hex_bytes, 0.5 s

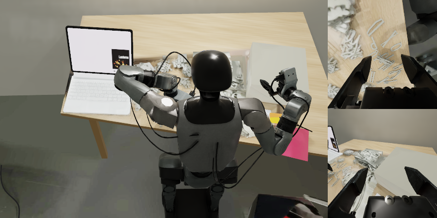R 415 1055 846, -40 28 87, 91 5 40, 82. L 49 1189 783, 18 98 -10, -48 -1 -88, 62. Camera 1236, 0 83 55, 100 0 0

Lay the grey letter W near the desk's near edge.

80080080080080080000075F7D77C47337CEB9B3E6
